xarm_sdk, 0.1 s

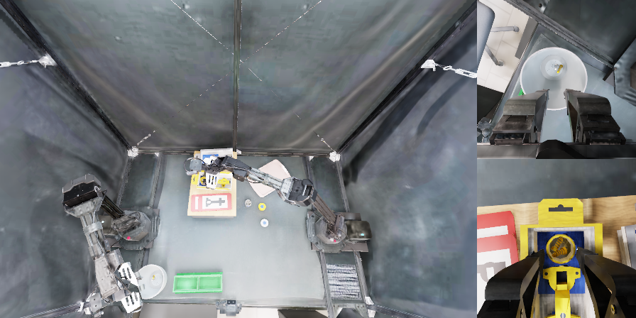R 211 142 150, 0 51 -86, 100 -4 -2, 33. L -226 350 173, 2 1 -100, 87 50 2, 19. Camera -164 1 1135, 44 -2 -90, 1 -100 3
right.set_servo_cartesian([210.7, 142.3, 149.6, -178.4, -30.4, 86.7])
right.set_gripper_position(453)
left.set_servo_cartesian([-226.2, 350.0, 173.0, 178.8, 0.3, 120.0])
left.set_gripper_position(262)

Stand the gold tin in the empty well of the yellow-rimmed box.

right.set_servo_cartesian([210.8, 143.2, 138.6, -178.1, -29.4, 86.5])
right.set_gripper_position(0)
left.set_servo_cartesian([-226.2, 350.0, 172.9, 178.8, 0.3, 120.0])
left.set_gripper_position(275)
